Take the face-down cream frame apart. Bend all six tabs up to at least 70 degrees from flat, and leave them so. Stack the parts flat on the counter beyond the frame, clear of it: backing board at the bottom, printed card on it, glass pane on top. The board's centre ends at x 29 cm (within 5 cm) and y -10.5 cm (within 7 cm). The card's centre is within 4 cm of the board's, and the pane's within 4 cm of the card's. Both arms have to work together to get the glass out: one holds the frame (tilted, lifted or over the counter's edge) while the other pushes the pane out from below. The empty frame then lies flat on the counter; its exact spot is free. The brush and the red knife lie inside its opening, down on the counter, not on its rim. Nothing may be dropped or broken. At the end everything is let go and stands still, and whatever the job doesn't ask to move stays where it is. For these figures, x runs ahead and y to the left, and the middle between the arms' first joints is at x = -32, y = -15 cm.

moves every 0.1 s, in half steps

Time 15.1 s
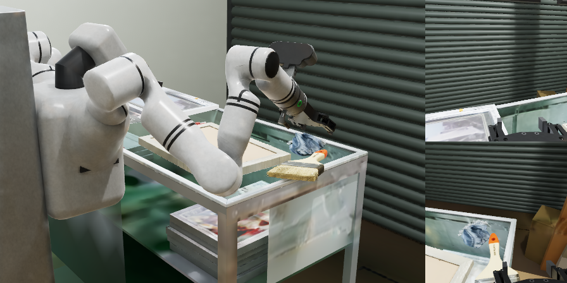C518 R560590541548558566581498442062e504586464 L456590667587527540542501409062e369606602

R496494506496512511492 L521508512493496513491
R492488515490522521492 L544516525486494525491
R491478522487522520486 L558504518488496530487
R490476521487524520491 L556500514488496530491
R480478519487524520490 L555494497490496529495
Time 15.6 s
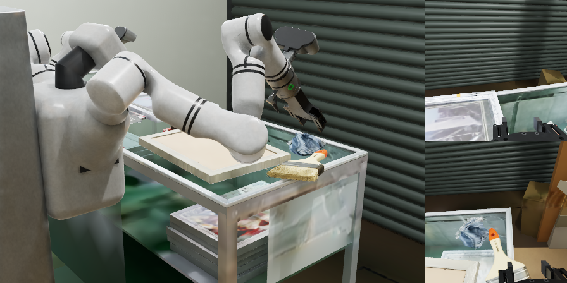C518 R556589544547572551566509426046e515573474 L466595670576551540548497412047e378596620

R472476521487524520495 L553490485488494530500
R463478520488524521500e532404551 L545488464487494529500
R454476520488524521500e523402547 L538486454487494529500
R448476517488522521500 L524490441487496529500
R443478520488522521500 L515490432487496527500
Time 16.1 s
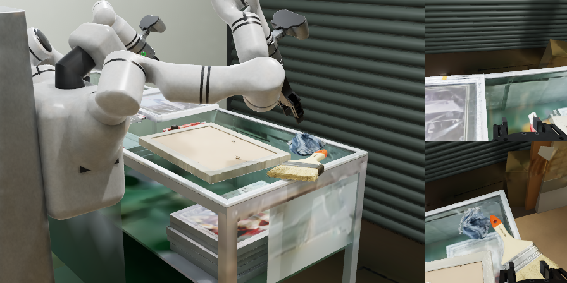C518 R545585548540586532544512411043e522553488 L475595658557574535554497416046e399578634

R461486515493512513500 L510494453493498517500
R458486514495510512500e496446524 L503498452493498517500e527444513
R445490512491518518500e494438528 L489506438488494521500e529438513
R453484514494514514500 L489496452493498517500
R452484515494514514500 L488500450493498517500
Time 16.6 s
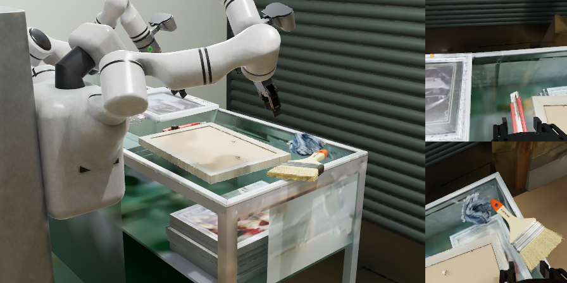C518 R534582551531593521529512405043e521541499 L473596645543585529558499418046e409565635

R441488512493518517500 L480510438488494521500
R441486516494514514500 L486508436489498519500e524452499
R441484516492514515500 L494500470496500509500
R435484517491516518500 L500494496
R441484516495514516500
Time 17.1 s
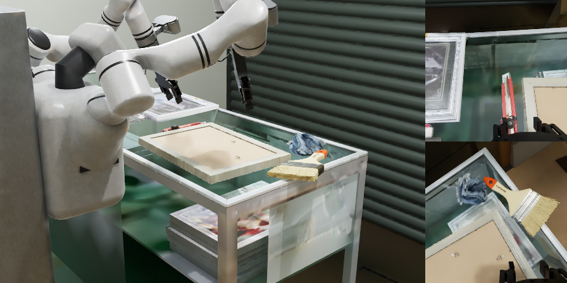C518 R519579555519598510512508401043e516531508 L471597636534591525559500419046e413559635

R439484517495514516500 Le478472513
R436484519493516517500e471460532 Le470466517
R438482520494514514500 L499494507
R462486514497508508500 L497502504
R469492509497506508500 L497506499
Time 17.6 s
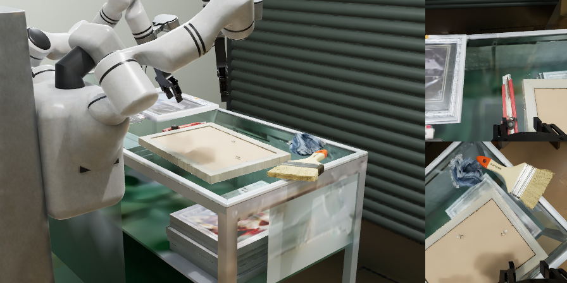C518 R506576558509600504499505400043e511524515 L471597636534590525559500419046e411555637

R468494507496508509500e483474506 L498504496e470464512
R469492509496506509500e481468503 Le467454514
R474488511499506507500 L499494507
R479492508500506504500
R482496504497504504500 L498504496
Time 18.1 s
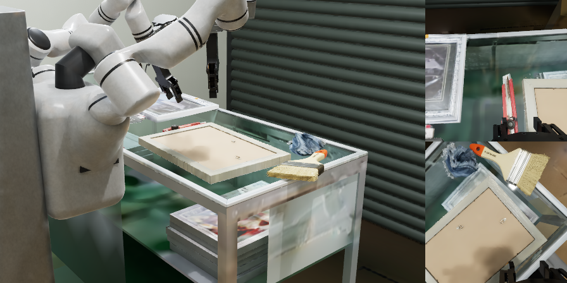C518 R500575560503600501493502400043e508519517 L471597636534590525559500419046e407551638

R486496503e487476495 L498504496e479464506
R486496503497502504500e487472491 Le477462507
R486492507502504504500 L502494504
R487494506500504504500
R491498504
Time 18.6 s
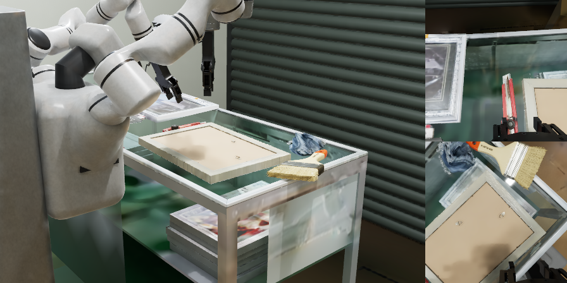C518 R497574561500600500490500401043e505516517 L471597636534591525559500419046e404547639

R496500500e494490496 Le492484502
Re496490493 Le492484502
hold
hold
hold
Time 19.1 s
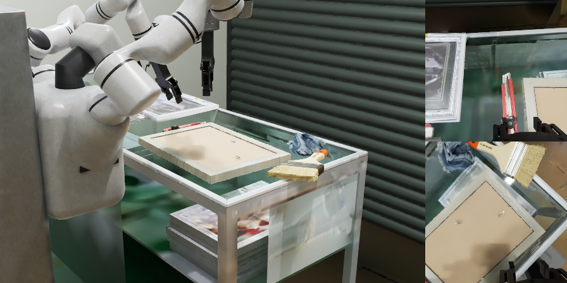C518 R496574561500600500490500401043e505515516 L471597636534591525559500419046e404546639

hold
hold
hold
hold
L509526509
L518554518
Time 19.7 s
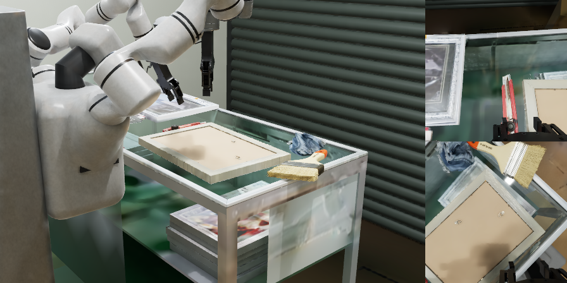C518 R496574561500600499490499401043e505515516 L473600637535590526559500419046e403547639

L511546513
L510548511
L516552514
L509550509499498503500
L510538506
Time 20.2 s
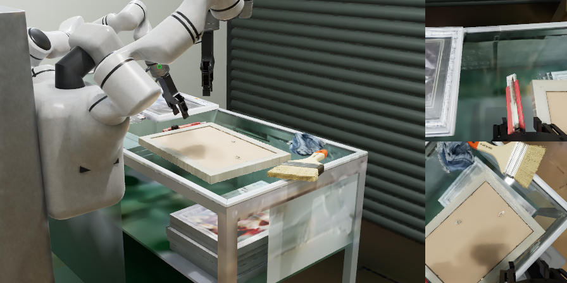C518 R496574561500600500490499401043e505515516 L476611640534590526559501420046e403554639

L511534508
L509534509
L507528505
L503518501
L501514502
